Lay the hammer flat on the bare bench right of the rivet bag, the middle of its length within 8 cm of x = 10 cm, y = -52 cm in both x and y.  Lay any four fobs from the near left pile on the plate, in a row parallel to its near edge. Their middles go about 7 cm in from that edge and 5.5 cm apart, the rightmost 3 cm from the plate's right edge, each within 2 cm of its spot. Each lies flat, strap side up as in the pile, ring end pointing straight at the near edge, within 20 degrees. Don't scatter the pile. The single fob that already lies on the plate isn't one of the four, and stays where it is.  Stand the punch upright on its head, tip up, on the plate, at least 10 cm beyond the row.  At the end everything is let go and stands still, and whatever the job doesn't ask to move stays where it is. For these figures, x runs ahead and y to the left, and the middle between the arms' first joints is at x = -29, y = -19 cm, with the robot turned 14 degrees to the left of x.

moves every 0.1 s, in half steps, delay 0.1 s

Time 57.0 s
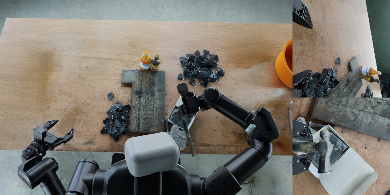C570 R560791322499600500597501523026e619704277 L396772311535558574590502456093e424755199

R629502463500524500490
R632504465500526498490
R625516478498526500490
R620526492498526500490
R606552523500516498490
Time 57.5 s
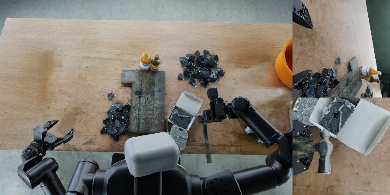C570 R592793316499600499600501502026e630701258 L396772311535558574590502456093e424755199

R588574547
R557578558
R541574557e467544561
R523560538e472542544
R512552519
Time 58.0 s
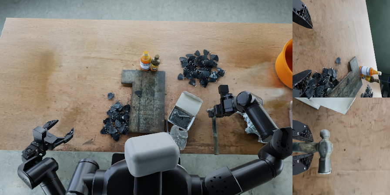C570 R610809328500600500600500498026e627706265 L396772311535558574590502456093e424755199

R504546504
R500542500
R500526494498500500519
R501512492498500500519
R502506496498500500517
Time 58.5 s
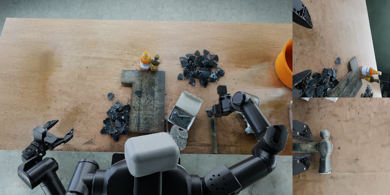C570 R610817330499600500600501497032e624710268 L396772311535558574590502456093e424755199

R502506496498500500507
R502504496
R502504494
R502504494
R500504496
R500504496
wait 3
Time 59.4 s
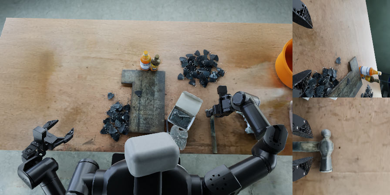C570 R611817330499600499600501497043e624710268 L396772311535558574590502456093e423755199

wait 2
R500480500 L511506511500514506500
R500460500 L520512522503526514500
R500422506 L537524539504546524495
R501396508 L550534550505562532495e410470525
R501396512 L557538556503568534493e397466545
R501408510 L555542554503570536495
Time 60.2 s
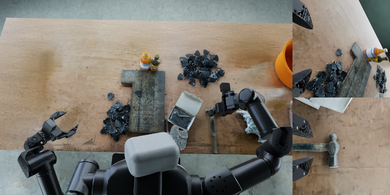C570 R610803328499600498600501497043e626706267 L404776320548563562566521428089e411751204

R501434508 L555538556505570536494
R503454508 L553538558505570536495
R502478502 L553536558503570536494
R502490502 L553536558503570536495
R502496500 L551536558505570538494
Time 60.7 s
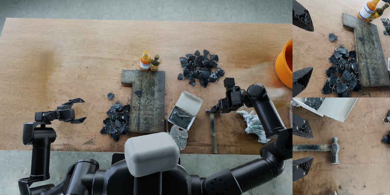C570 R610791329499600499600501497043e627701265 L418784334554577532503537407081e390743227

R500496502 L549538558505568538495
R500496502 L549536560505568538494
R500496502 L549534560505570538495
L553532564505570536494
L558528568507568534500
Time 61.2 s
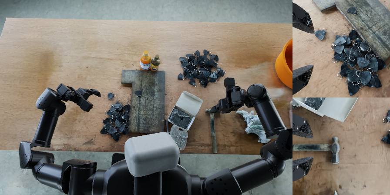C570 R610790329499600499600501497043e627701265 L430794348537593507437530429073e388735262

L560528569507568534494
Re500488500 L558526568507568536500
Re500486502 L553528560505566534494e600450620
L547528554505562532500e603438606
L525548536504538522500
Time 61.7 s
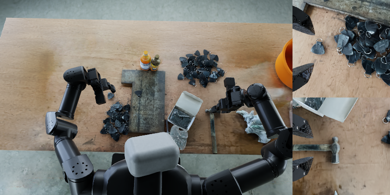C570 R610790329499600499600501497043e627700265 L443803363507600499402507481065e411731293

L522564520501516508500
L504564504498504504500
L504546500
L500524500
L500508500
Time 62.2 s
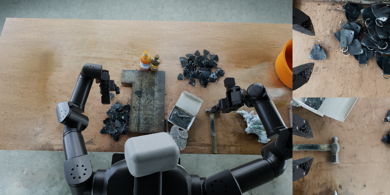C570 R610790329499600499600501497043e628699265 L446816367500600500400500494064e423726302

hold
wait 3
L500502498
L498506498500496500500
L498508498
L498508498500494500500
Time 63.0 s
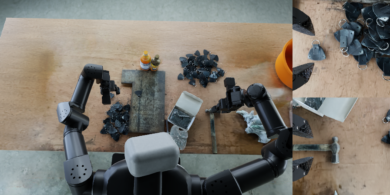C570 R610790329499600499600501497043e628699265 L446817367500600500400500493064e423727302

L498506498
L498506498
L498506500
L498508500500498500500
L500508498
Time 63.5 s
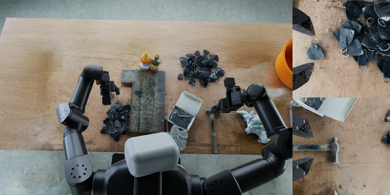C570 R610790329499600499600501497043e628699265 L446818367500600500400500490064e423727302

L500508498
L500510498
L500508498
L500508500
L502506500
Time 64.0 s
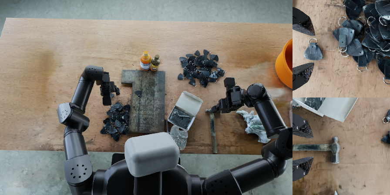C570 R610790329499600499600501497043e628699265 L446820366500600500401500490064e423728302

L500504500
L500506500
L500506498
L500500500
hold
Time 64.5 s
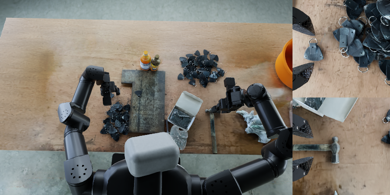C570 R610790329499600499600501497043e628699265 L446821367500600500401500490064e424728302

hold
hold
L500502498500500500494
L500502500500500500494
L500500500500500500494
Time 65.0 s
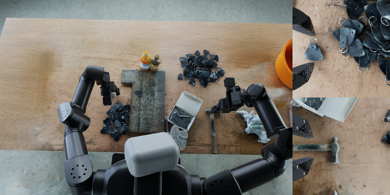C570 R610790329499600499600501497043e628699265 L446821367500600500401500490063e424727302

L500502498500500500488
L500502498500500500488
L500504498500500500488
L500504496500500500488
L500504496500500500494
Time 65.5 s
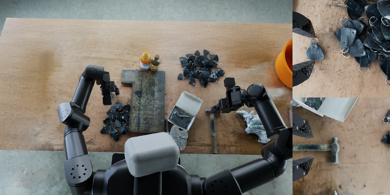C570 R610790329499600499600501497043e628699265 L446820367500600501401500490054e424727302

L500504496498500500494
L500486496498500500494
L500468496500500500504
L500458502
L498462504
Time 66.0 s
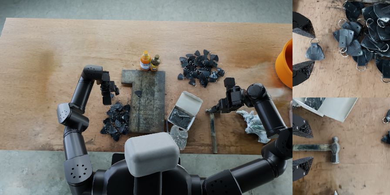C570 R610790329499600499600501497043e628699265 L446818366499600500401499490053e423728301

L500478504
L500490504
L500496502
L500496502
L500496502
L498496502
hold
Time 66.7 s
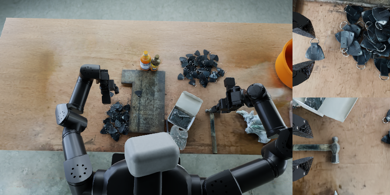C570 R610790329499600499600501497043e628699265 L446813367500600500401500490053e421728301

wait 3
L502476500
L506454498
L533454483500518498500
L556468467500536500500
L586484451500554500500
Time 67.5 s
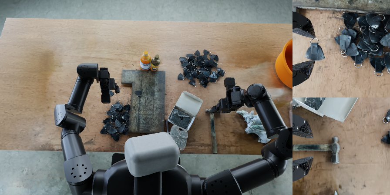C570 R610790329499600499600501497043e628699265 L449805364500600500400500498053e420728300

L607496439500564500500
L615500432498566500500e531496513
L615500432498566502500e538486519
L609498435500568504500
L613498433500568502500
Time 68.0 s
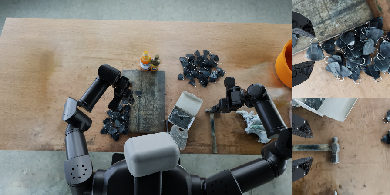C570 R610790329499600499600501497043e628699265 L475803349500600499414500551053e428727303

L613500433500568500500
L607500437502568502500
L605502437502568504500
L607502435502570502500
L607502435502570502500
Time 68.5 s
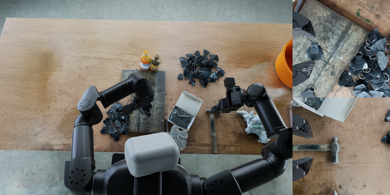C570 R610790329499600499600501497043e628699265 L501804334500600499451501587053e442719309

L609502435502568502500
L590514444502556502500
L567526456502544502500e547508490
L526546478502524502500e516554481
L516558473496508500500e504568476
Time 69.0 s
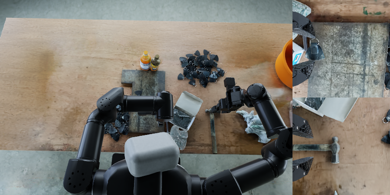C570 R610790329499600499600501497043e628699265 L524806322500600502501498600053e460713309

L507548485
L503534488
L503516492498500502514
L503506492498500502511
L504500498498498502509
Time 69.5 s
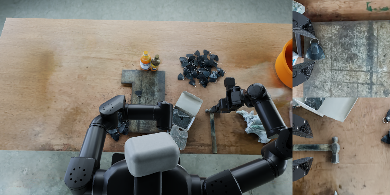C570 R610790329499600499600501497043e628699265 L525816319500600501505499600055e461726305

hold
hold
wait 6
L500476500500500500500
L500454500
L479440518
